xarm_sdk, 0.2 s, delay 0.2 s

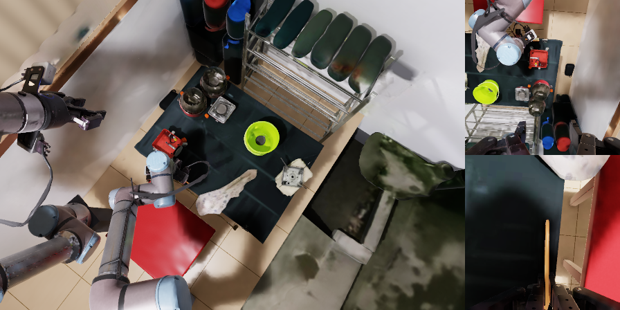R 455 144 15, 0 0 -100, -96 -28 0, 7. L 439 270 612, 45 12 -88, -26 97 0, 60. Camera 508 -178 1299, 15 16 -98, 72 -69 0
right.set_servo_cartesian([455.2, 144.3, 14.8, 179.8, -0.1, -73.7])
right.set_gripper_position(66)
left.set_servo_cartesian([438.8, 270.4, 611.5, 179.7, 27.8, -165.1])
left.set_gripper_position(580)

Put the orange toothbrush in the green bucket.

right.set_servo_cartesian([455.3, 144.1, 35.5, 179.8, -0.2, -73.7])
right.set_gripper_position(0)
left.set_servo_cartesian([438.7, 270.6, 611.6, 179.7, 27.8, -165.1])
left.set_gripper_position(585)
